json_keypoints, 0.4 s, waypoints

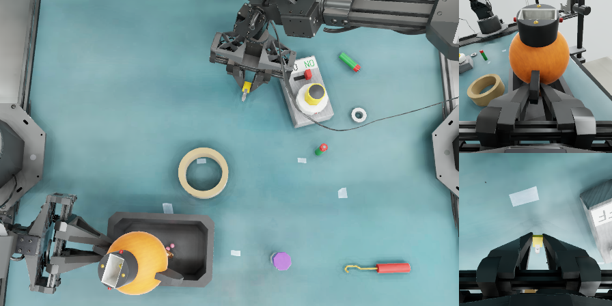R 150 -17 30, -21 5 -98, -27 -96 1, 13. L -171 224 113, -15 -97 -17, -96 19 -21, 10. Camera -151 35 781, 20 -2 -98, 0 -100 2
{"right": {"points": [175.3, -23.1, 146.7, 153.9, -0.9, 29.6, 145.2, -32.3, 29.7]}, "left": {"points": [-152.6, 341.3, 133.6, -184.9, 227.2, 109.7, -156.3, 221.7, 116.0]}}

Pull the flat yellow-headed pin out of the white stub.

{"right": {"points": [175.0, -23.0, 146.7, 152.0, -6.9, 29.6, 146.6, -26.2, 29.7]}, "left": {"points": [-147.5, 341.2, 131.1, -174.1, 226.2, 107.4, -155.0, 222.6, 111.9]}}
